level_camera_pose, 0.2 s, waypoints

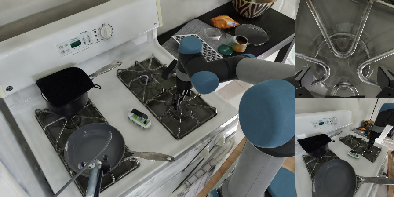R 145 876 728, 0 100 0, 55 0 83, 85. Camera 921, 0 76 65, 100 -1 0
R536719432500600500555500583085

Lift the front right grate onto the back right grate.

R536722432500600500555500583085
